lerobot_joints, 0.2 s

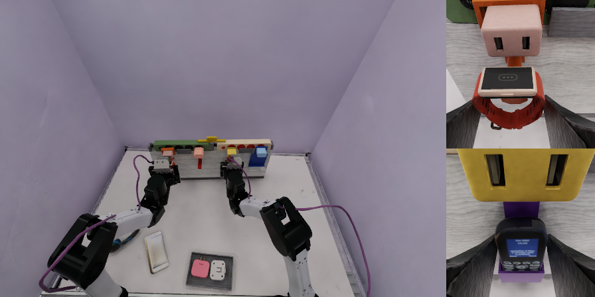R joints 32 123 71 52 28 -1, 544 -71 158, 100 6 0, 6 -100 0, 50. L joints -19 99 47 49 -23 -1, 483 208 185, 100 6 -6, 7 -100 1, 64. Camera -46 -24 880, 69 -1 -72, 1 -100 3
{"right_j1.pos": 31.6, "right_j2.pos": 123.1, "right_j3.pos": 70.6, "right_j4.pos": 52.4, "right_j5.pos": 27.5, "right_j6.pos": -1.2, "right_grip.pos": 57, "left_j1.pos": -19.2, "left_j2.pos": 99.2, "left_j3.pos": 46.9, "left_j4.pos": 48.8, "left_j5.pos": -23.2, "left_j6.pos": -0.7, "left_grip.pos": 73}

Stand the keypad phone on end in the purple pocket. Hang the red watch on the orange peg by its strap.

{"right_j1.pos": 31.6, "right_j2.pos": 123.1, "right_j3.pos": 70.6, "right_j4.pos": 52.4, "right_j5.pos": 27.5, "right_j6.pos": -1.2, "right_grip.pos": 10, "left_j1.pos": -18.6, "left_j2.pos": 101.6, "left_j3.pos": 49.2, "left_j4.pos": 48.9, "left_j5.pos": -22.4, "left_j6.pos": 0.1, "left_grip.pos": 71}
